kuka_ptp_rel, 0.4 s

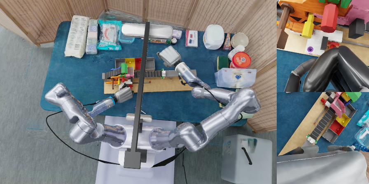R joints 53 -45 29 -121 -43 34 -46, 430 -104 291, 6 28 -96, 69 68 24, 20, tips -11 101 115, -23 126 133, -28 81 85, -45 82 78, -63 85 73. L joints -41 -86 14 -107 84 69 92, 297 106 80, 48 5 -87, 31 -94 11, 27, tips -5 92 120, 14 121 147, 16 84 79, 34 89 74, 51 87 66. Camera -70 -10 1304, 29 3 -96, 9 -100 0

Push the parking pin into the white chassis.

R: GRIP(25.4)
L: PTP_REL {A1 0.99, A2 -0.42, A3 -2.09, A4 -3.01, A5 -4.72, A6 -1.11, A7 -9.55}
L: GRIP(32.6)
